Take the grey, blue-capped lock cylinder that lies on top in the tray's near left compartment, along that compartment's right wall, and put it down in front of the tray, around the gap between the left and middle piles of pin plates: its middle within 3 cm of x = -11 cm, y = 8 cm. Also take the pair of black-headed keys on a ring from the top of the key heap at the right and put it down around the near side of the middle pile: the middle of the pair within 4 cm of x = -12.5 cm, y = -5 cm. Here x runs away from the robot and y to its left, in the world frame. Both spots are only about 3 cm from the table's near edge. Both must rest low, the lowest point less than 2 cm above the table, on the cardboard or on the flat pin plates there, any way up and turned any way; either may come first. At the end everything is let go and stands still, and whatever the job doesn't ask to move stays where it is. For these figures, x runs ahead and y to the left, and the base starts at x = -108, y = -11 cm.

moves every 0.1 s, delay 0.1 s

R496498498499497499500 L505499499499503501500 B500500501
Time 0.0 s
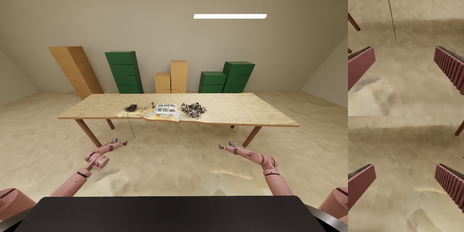C538 R610686381498569572600502501081e614628255 L385678386498564577600502501081e381627256 E500537

R491493498499493498500 L511498496498506502500
R484487492498487496500 L524493493496514504500
R477484487496481494500 L535490490494520506500
R471480484495476493500 L543487488494524508500
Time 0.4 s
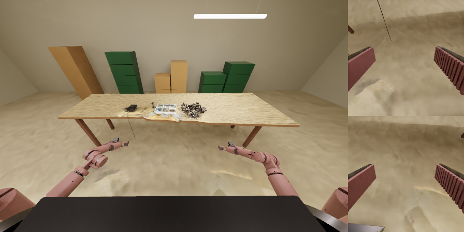C538 R605684377491572568599498515081e619627255 L392676384506567574599505486081e375626259 E500537

R468478481495473492500 L547486487493526508500
R468478481495473492500 L548485487492527508500
R468478481495473492500 L548484487492527509500
R468477481495472492500 L547483487493527509500
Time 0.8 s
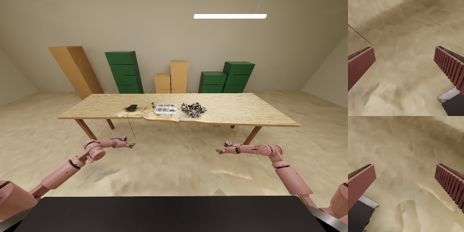C538 R592676368475580554585492552081e632622262 L412670378524577559585513449081e363619272 E500537

R468477481495472492500 L547483488493527508500
R469477481495473492500 L547484488493527508500
R468477481494473492500 L547483487493527509500
R468477481495473492500 L547483487493527509500
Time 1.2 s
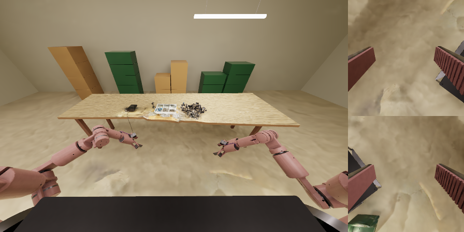C538 R577667358466588534556490582081e637616278 L433663372534586538556514418081e363609294 E500537

R468477482495473492500 L547482488493527508500
R468478481495473492500 L547482488493527508500
R468477481495473493500 L547482488493526508500
R471479483495476493500 L543483489493524508500
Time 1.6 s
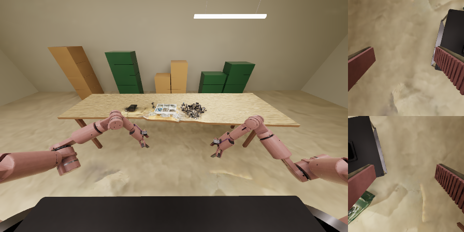C538 R564659348467594511517494598081e631608296 L453657367534593514517508402081e378595314 E500537

R474481486496479494500 L539485490494522507500
R482487490498485496500 L527490493496514505500
R490491495499491497500 L516494496498508503500
R496496498499496498500 L506498498499504501500
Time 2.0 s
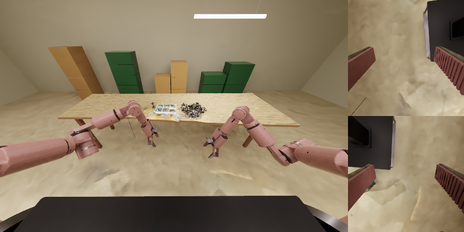C538 R554652342473596498489500599081e620602307 L468652363527596498489501401081e396583323 E500537

R499498501
R502499501 L498501499
R502500501 L498502499
R502500501 L498502499
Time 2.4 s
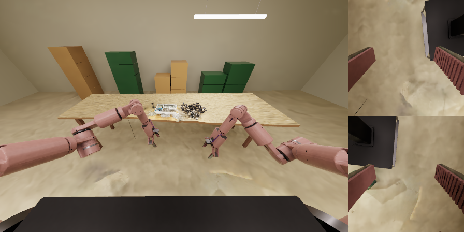C538 R553652342474596496488501599081e618601309 L469651363527596497487501401081e398581324 E500537

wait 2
B505500500
B510501500
B515501500
B518501500
B519502500
B520502500
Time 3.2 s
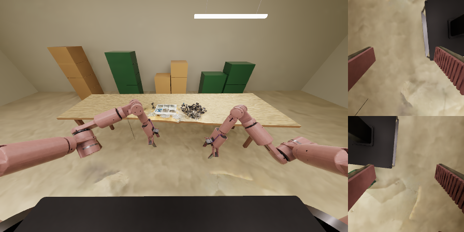C538 R553652342474596496487501599081e619601309 L469651363527596497487501401081e398581324 E500537

B520502500
B520502500
B519503500
B519503500
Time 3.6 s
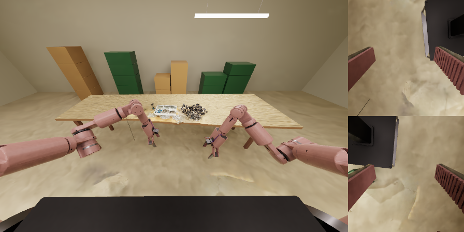C538 R553652342474596496487501599081e619601309 L469651363527596497487501401081e398581324 E500537

B519503500
B519502500
B520502500
B520502500
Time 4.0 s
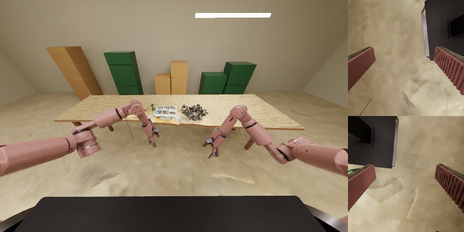C538 R553652342474596496487501599081e619601309 L469651363527596497487501401081e398581324 E500537

B520503500
B519503500
B519503500
B519502500
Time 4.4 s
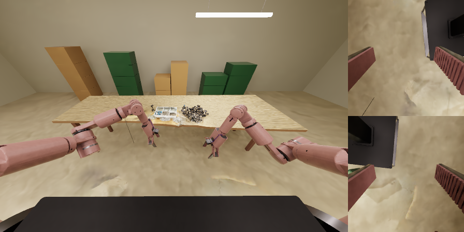C538 R553652342474596496487501599081e619601309 L469651363527596497487501401081e398581324 E500537

B519502500
B519502500
B519502500
B519503500
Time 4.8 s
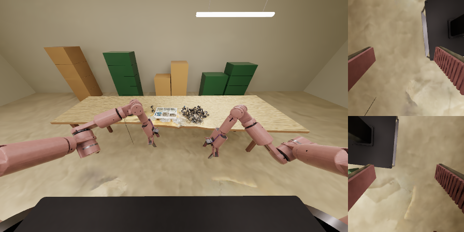C538 R553652342474596496487501599081e619601309 L469651363527596497487501401081e398581324 E500537

B520503500
B520503500
B520502500
B519502500
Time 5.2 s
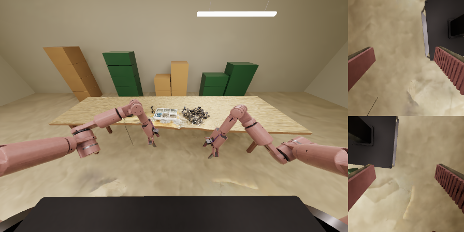C538 R553652342474596496487501599081e619601309 L469651363527596497487501401081e398581324 E500537

B519502500
B519503500
B519503500
B520503500
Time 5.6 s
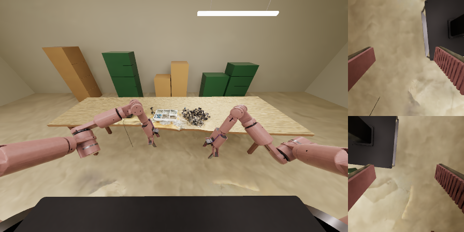C538 R553652342474596496487501599081e619601309 L469651363527596497487501401081e398581324 E500537

B520502500
B520502500
B519502500
B519502500
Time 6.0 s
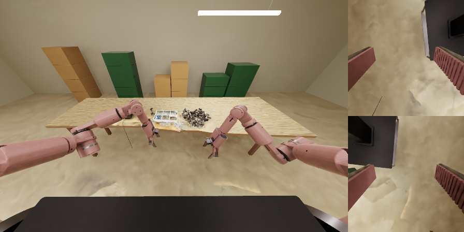C538 R553652342474596496487501599081e619601309 L469651363527596497487501401081e398581324 E500537

B519503500
B519503500
B519503500
B519502500
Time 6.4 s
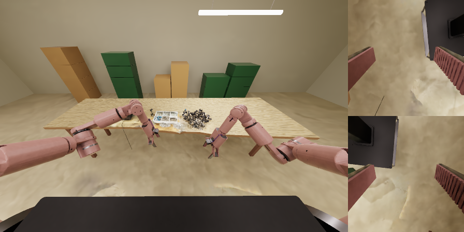C538 R553652342474596496487501599081e619601309 L469651363527596497487501401081e398581324 E500537

B519502500
B519502500
B520503500
B520503500
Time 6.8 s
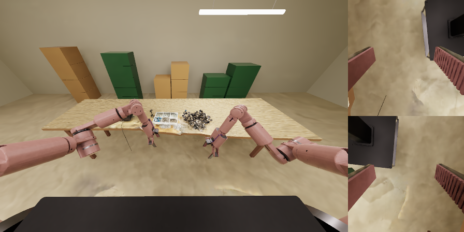C538 R553652342474596496487501599081e619601309 L469651363527596497487501401081e398581324 E500537

B520503500
B520502500
B519502500
B519502500
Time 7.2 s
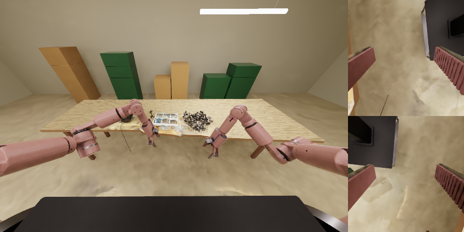C538 R553652342474596496487501599081e619601309 L469651363527596497487501401081e398581324 E500537

B519502500
B519503500
B519503500
B519503500
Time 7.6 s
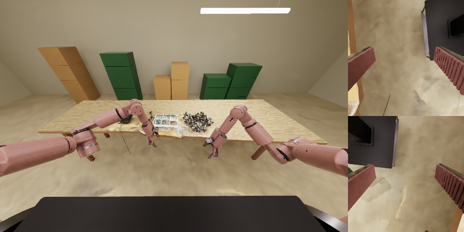C538 R553652342474596496487501599081e619601309 L469651363527596497487501401081e398581324 E500537

B519502500
B520502500
B520502500
B520503500
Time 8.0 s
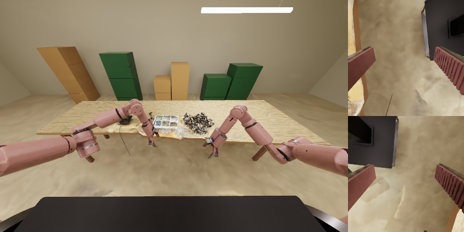C538 R553652342474596496487501599081e619601309 L469651363527596497487501401081e398581324 E500537

B520503500
B519503500
B519502500
B519502500
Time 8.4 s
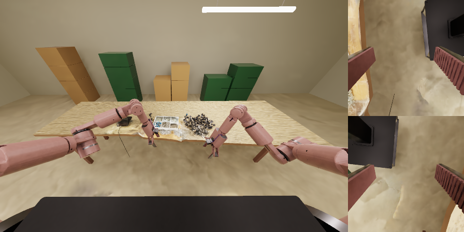C538 R553652342474596496487501599081e619601309 L469651363527596497487501401081e398581324 E500537

B519502500
B519502500
B519503500
B519503500
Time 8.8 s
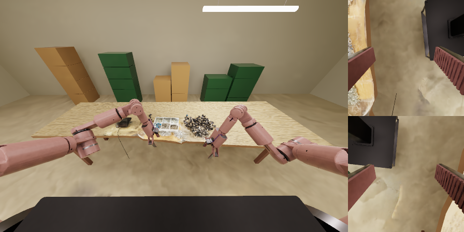C538 R553652342474596496487501599081e619601309 L469651363527596497487501401081e398581324 E500537

B520503500
B520503500
B520502500
B520502500
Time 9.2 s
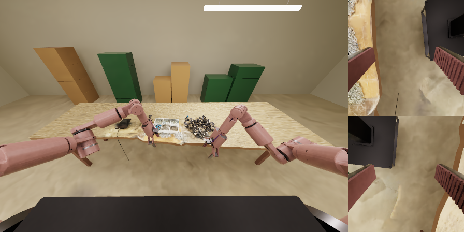C538 R553652342474596496487501599081e619601309 L469651363527596497487501401081e398581324 E500537

B519502500
B519502500
B519503500
B519503500
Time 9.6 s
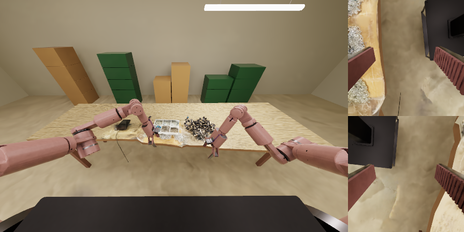C538 R553652342474596496487501599081e619601309 L469651363527596497487501401081e398581324 E500537

B519503500
B519502500
B519502500
B520502500
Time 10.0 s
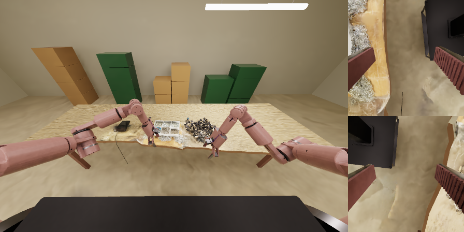C538 R553652342474596496487501599081e619601309 L469651363527596497487501401081e398581324 E500537

B520502500
B520503500
B519503500
B519503500
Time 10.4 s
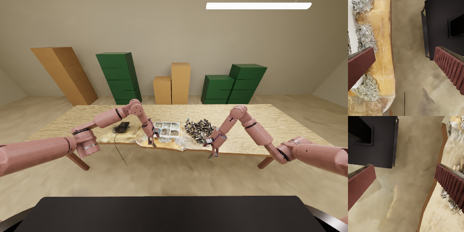C538 R553652342474596496487501599081e619601309 L469651363527596497487501401081e398581324 E500537

B519502500
B519502500
B519502500
B520503500
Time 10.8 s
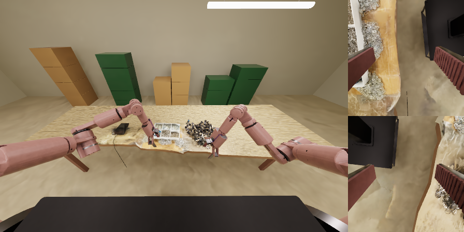C538 R553652342474596496487501599081e619601309 L469651363527596497487501401081e398581324 E500537

B520503500
B520503500
B520502500
B519502500
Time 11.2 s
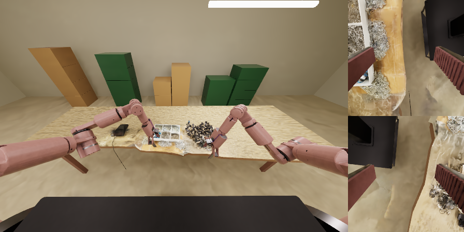C538 R553652342474596496487501599081e619601309 L469651363527596497487501401081e398581324 E500537

B519502500
B519502500
B519503500
B519503500
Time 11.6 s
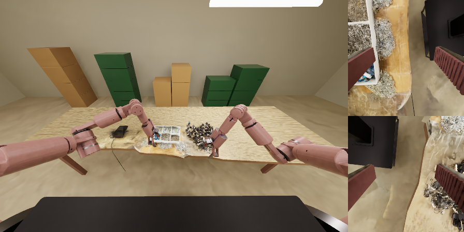C538 R553652342474596496487501599081e619601309 L469651363527596497487501401081e398581324 E500537

B519503500
B519502500
B519502500
B520502500
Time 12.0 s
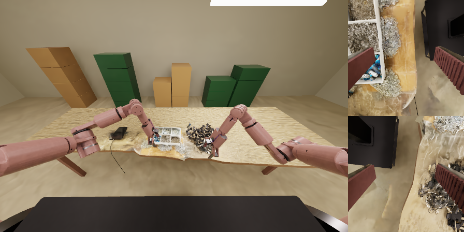C538 R553652342474596496487501599081e619601309 L469651363527596497487501401081e398581324 E500537

B520503500
B520503500
B519503500
B519502500
